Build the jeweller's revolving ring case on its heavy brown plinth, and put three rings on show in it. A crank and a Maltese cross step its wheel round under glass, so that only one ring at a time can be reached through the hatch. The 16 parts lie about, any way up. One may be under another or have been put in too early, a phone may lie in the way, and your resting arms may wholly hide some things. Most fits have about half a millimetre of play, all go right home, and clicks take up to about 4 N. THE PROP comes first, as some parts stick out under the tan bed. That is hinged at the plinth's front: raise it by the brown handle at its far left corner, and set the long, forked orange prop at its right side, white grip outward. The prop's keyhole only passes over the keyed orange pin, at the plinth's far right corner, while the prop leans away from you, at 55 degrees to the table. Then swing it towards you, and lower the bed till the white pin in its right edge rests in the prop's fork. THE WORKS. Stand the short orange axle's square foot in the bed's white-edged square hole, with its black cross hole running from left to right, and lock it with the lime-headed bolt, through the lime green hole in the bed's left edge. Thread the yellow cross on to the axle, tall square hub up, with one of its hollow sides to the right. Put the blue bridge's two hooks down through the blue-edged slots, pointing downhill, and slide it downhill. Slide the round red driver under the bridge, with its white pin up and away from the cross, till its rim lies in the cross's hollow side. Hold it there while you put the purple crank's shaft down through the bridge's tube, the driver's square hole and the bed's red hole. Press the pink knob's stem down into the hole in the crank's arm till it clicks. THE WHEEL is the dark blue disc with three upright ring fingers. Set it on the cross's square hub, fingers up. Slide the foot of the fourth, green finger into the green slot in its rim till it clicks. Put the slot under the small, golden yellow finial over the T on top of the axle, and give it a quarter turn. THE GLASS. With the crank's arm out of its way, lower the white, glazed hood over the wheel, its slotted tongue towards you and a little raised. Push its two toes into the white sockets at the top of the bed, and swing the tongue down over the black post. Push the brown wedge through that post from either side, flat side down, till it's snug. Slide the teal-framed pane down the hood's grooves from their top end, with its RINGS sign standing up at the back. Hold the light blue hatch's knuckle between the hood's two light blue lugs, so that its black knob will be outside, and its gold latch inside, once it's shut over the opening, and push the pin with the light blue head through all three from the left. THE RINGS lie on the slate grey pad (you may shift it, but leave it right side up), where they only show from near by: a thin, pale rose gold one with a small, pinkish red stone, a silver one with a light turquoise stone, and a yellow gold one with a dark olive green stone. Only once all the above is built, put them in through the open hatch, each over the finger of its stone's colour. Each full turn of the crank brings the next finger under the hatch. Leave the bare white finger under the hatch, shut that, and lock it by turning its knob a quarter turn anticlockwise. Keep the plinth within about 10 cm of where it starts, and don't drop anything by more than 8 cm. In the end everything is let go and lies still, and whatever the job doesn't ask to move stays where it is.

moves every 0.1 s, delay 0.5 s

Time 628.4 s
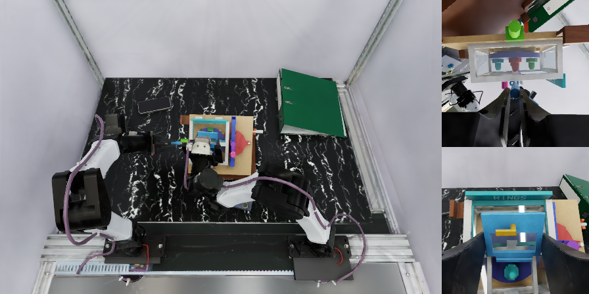C559 R490693373513489599599495486066 L456703377572556542503437578012

hold
hold
hold
R498500500
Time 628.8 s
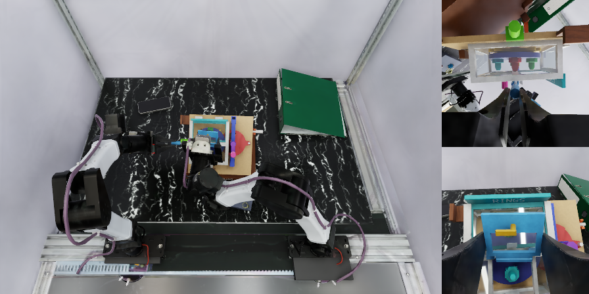C559 R490692373515489598599496485066 L456703377572556542503437578012

R497500500
R496500500499499500490
R495501500
R497501500499497500490
R497501501499495502490
R499500501500493503490
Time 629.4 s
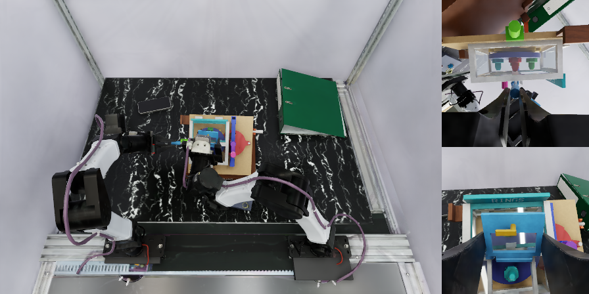C559 R490692373515489598599496484066 L456703377572556542503437578012

R499499501500491504490
R498497501501489504490
R499496502501490504490
R499495502501492504490
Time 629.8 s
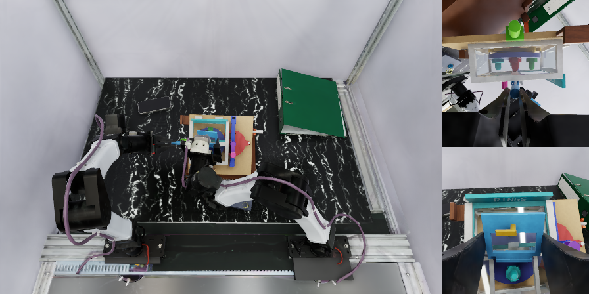C559 R489693373515490598599496484066 L456703377572556542503437578012

R499495502501494503490
R499495503500495502490
R499496503500495501490
R499496504501495501490
